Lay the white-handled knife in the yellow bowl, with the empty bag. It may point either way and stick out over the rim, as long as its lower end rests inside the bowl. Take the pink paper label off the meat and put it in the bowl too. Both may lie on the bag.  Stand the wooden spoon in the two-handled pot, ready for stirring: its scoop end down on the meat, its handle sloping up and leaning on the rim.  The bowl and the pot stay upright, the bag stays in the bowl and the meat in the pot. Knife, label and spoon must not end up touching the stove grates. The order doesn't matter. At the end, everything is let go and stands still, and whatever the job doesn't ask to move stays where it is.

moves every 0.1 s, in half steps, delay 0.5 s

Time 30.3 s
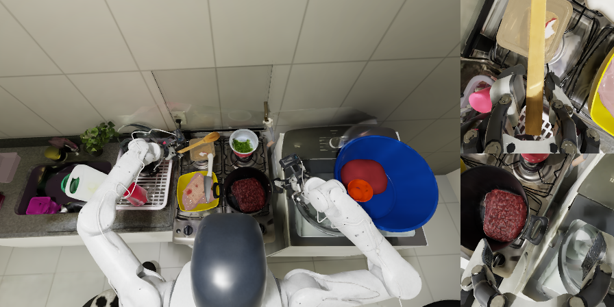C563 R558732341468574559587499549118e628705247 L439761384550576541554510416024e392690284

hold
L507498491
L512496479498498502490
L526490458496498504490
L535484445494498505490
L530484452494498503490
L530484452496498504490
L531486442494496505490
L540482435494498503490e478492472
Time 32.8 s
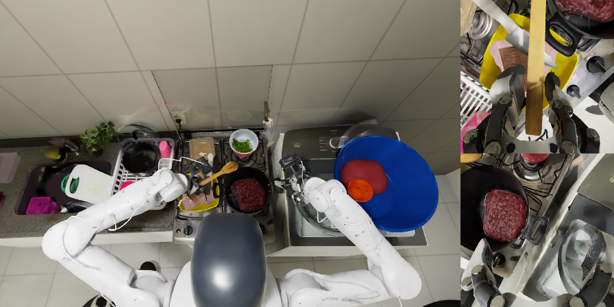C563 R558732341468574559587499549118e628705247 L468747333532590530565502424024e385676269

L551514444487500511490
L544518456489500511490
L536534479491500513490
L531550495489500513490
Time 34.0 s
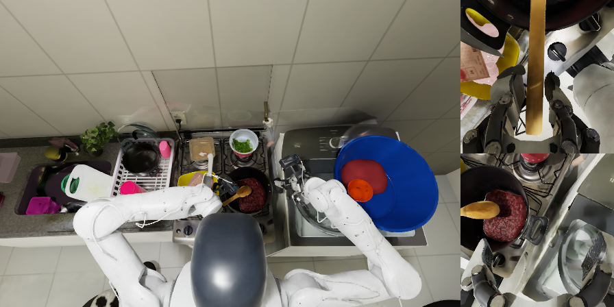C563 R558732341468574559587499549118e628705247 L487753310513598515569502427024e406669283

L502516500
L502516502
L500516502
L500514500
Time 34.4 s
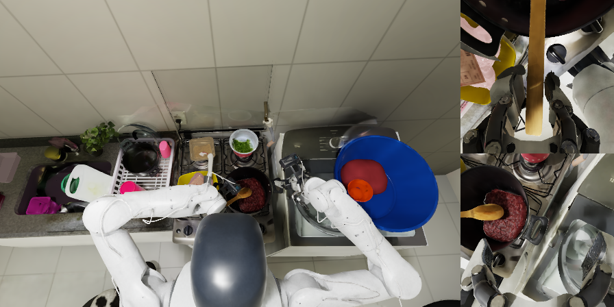C563 R558732341468574559587499549118e628705247 L489757311511599512569501428024e410671286

L500510500500500500528
L500506500500500500528
L500504500500500500523
L500504500500500500506
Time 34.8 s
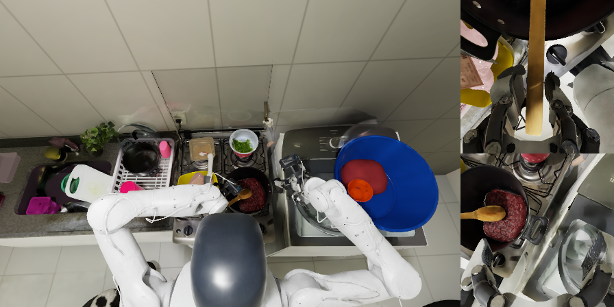C563 R558732341468574559587499549118e628705247 L490760311510599511569502427024e411672287

hold
hold
hold
hold
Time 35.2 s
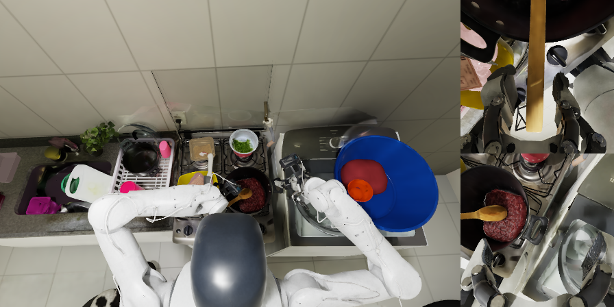C563 R558732341468574559587499549118e628705247 L490761311510599511569502427047e411672288

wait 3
L500486500
L500474500
L498440502
L494412505502498496500
L466404517511496489540
L438412523515494485540
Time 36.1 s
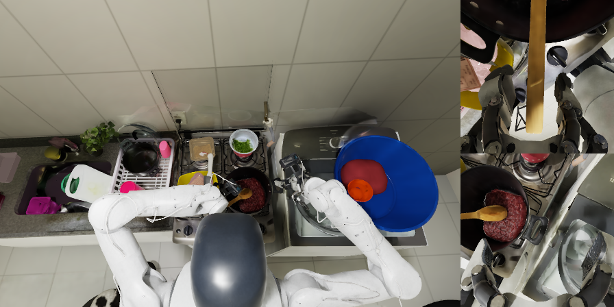C563 R558732341468574559587499549118e628705247 L490761311510599511569502427050e411672288

L420422523517494483540e390518425
L416426523518494481539e390532419
L414430521518492479527
L412430523520492480513
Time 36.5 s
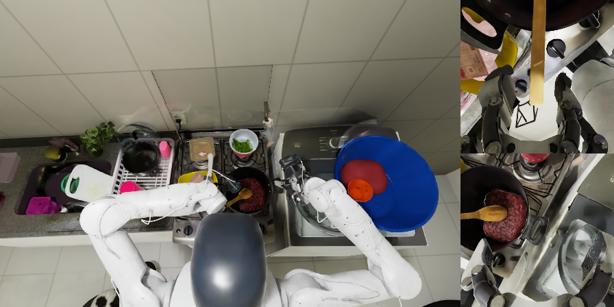C563 R558732341468574559587499549118e628705247 L487750311511599512569501428056e407669283

L418434521518492481500
L424438520515492483500
L447456514511496487500
L467470511507498491500
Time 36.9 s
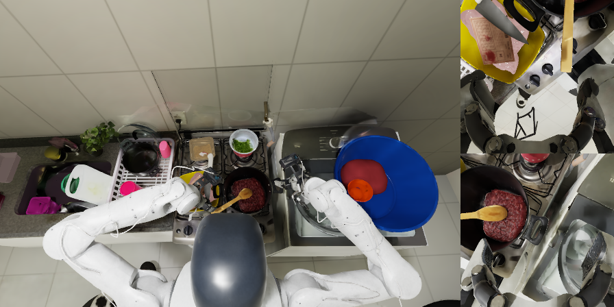C563 R558732341468574559587499549118e628705247 L471735316521595524572501431113e387672268

L483484507
L494490503
L498494500
L498494500
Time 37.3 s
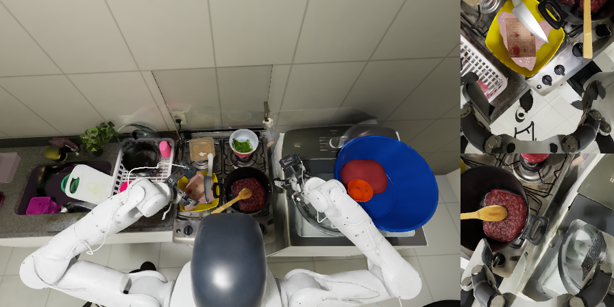C563 R558732341468574559587499549118e628705247 L456723319531588535575500434120e374680253

L500494502
L500494502
hold
hold
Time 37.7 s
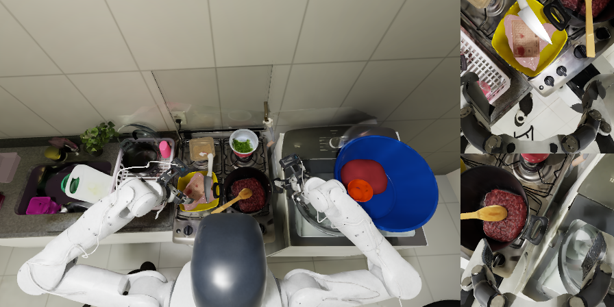C563 R558732341468574559587499549118e628705247 L453721320533587537576499435120e372683250

hold
hold
hold
hold
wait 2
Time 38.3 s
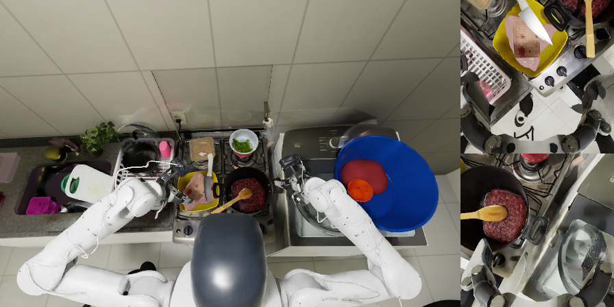C563 R558732341468574559587499549118e628705247 L453720321533587537576499435120e372683250

hold
hold
hold
hold
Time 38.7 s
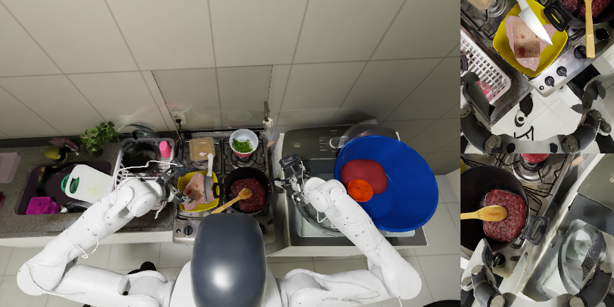C563 R558732341468574559587499549118e628705247 L453720321533587537576499435120e372683250

hold
hold
hold
hold
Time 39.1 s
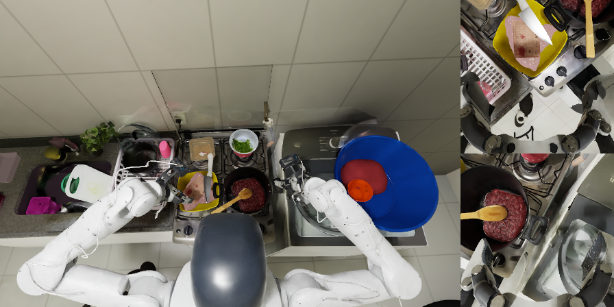C563 R558732341468574559587499549118e628705247 L453720321533587537576499435120e372683250

done
